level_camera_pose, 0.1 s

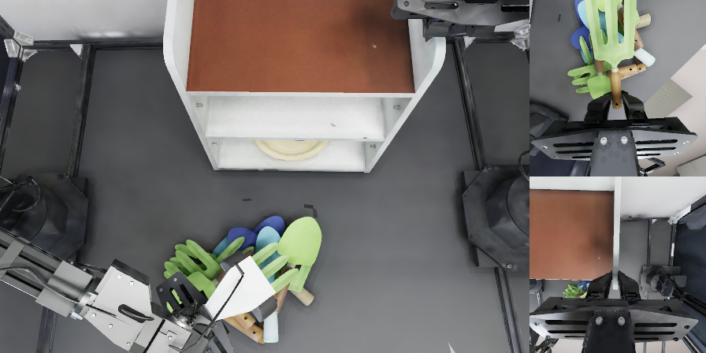R 191 392 305, 1 94 34, 100 0 -3, 11. L -106 679 -15, 5 99 10, 58 5 -81, 20. Camera 791, -2 95 31, 100 2 0
R548598326501594534600500497011 L474670246505599510558505419020

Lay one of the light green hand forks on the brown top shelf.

R548598326501594534600500497000 L475665246507599509558503419000
